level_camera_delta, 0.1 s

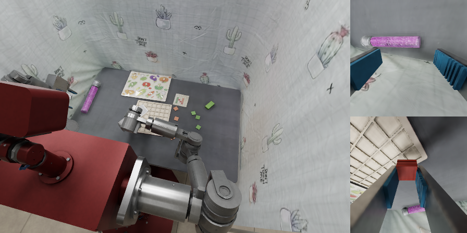R -240 847 457, -28 91 30, -71 1 -70, 23. L -555 761 548, 7 94 32, -19 33 -93, 74. Camera 910, 0 86 50, 100 0 0

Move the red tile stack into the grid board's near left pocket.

R494503502500491501489 L501502498500500500500
